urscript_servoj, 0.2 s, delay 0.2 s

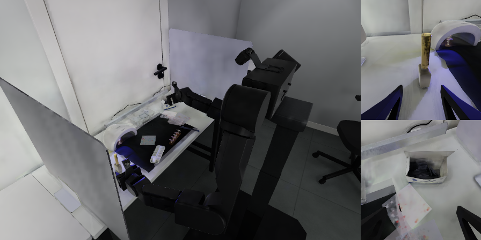R joints -30 0 11 -74 4 -32 59, 595 -224 112, 68 -29 -68, -38 -93 2, 99. L joints -2 -23 11 78 19 -25 -3, 457 366 47, 96 -18 -22, -18 -98 0, 54. Camera -128 712 760, 48 -67 -56, -81 -58 0
servoj([-0.5192, 0.0040, 0.1942, -1.2904, 0.0636, -0.5542, 1.0235]) # right
rq_move(3) # right
servoj([-0.0348, -0.3989, 0.1994, 1.3614, 0.3320, -0.4444, -0.0544]) # left
rq_move(119) # left

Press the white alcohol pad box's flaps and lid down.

servoj([-0.5775, 0.0324, 0.1817, -1.1879, -0.0044, -0.5506, 0.9660]) # right
rq_move(0) # right
rq_move(116) # left
